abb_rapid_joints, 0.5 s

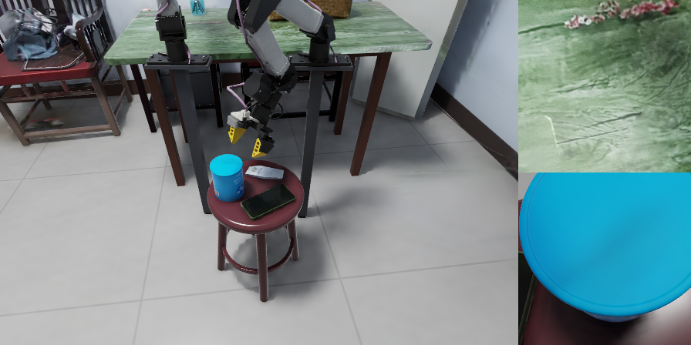R joints 137 149 27 75 0 1, -237 -6 -153, -49 46 -74, 69 72 0, 94. L joints 12 77 97 -82 7 11, 280 268 314, 47 -2 -88, -2 -100 1, 94. Camera -982 -116 427, 73 7 -68, 7 -100 -2
T_ROB_R: MoveAbsJ [137.0,149.4,26.8,74.7,0.2,0.5], vmax, fine, tool0;
T_ROB_R: g_MoveTo 94.4;
T_ROB_L: MoveAbsJ [11.9,77.2,97.0,-82.3,6.6,11.0], vmax, fine, tool0;
T_ROB_L: g_MoveTo 94.4;

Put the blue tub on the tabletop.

T_ROB_R: MoveAbsJ [136.4,150.5,26.8,74.9,-0.4,-0.4], vmax, fine, tool0;
